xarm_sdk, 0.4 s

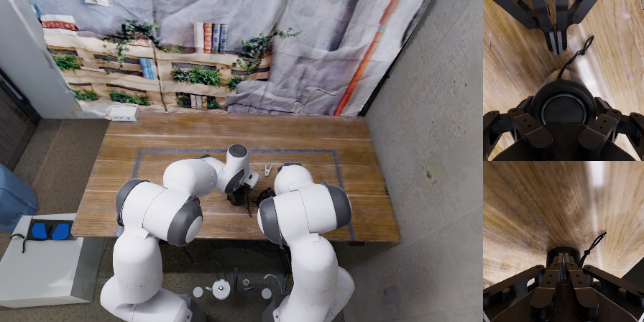R 457 -99 50, 28 71 -65, -93 37 0, 2. L 487 -17 74, 0 1 -100, -88 47 1, 85. Camera -101 -15 1239, 55 -2 -84, -1 -100 1
right.set_servo_cartesian([457.0, -99.3, 49.8, 179.7, 49.4, -111.7])
right.set_gripper_position(17)
left.set_servo_cartesian([487.4, -16.9, 74.0, 179.6, 0.2, -118.0])
left.set_gripper_position(849)

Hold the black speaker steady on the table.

right.set_servo_cartesian([458.2, -97.2, 47.8, 179.7, 49.4, -111.7])
right.set_gripper_position(0)
left.set_gripper_position(850)
